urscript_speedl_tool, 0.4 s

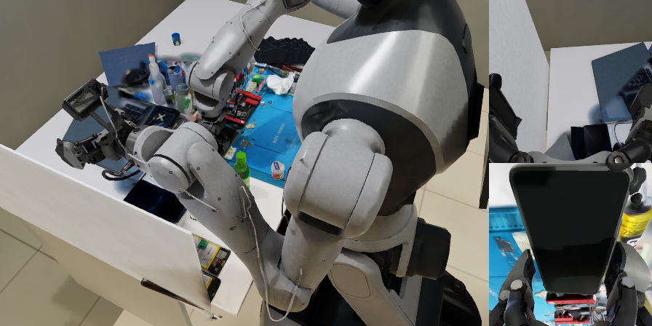R -94 839 740, -3 100 2, -89 -4 45, 80. L -308 529 504, -85 23 47, 48 0 88, 121. Camera 868, 0 78 62, 100 0 0

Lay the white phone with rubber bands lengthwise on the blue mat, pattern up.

speedl(in_tool([-0.003, -0.001, -0.070, 0.00, 0.01, -0.01]), a=5) # right
rq_move(64) # right
speedl(in_tool([0.000, 0.000, 0.000, 0.00, 0.00, 0.00]), a=5) # left
rq_move(0) # left
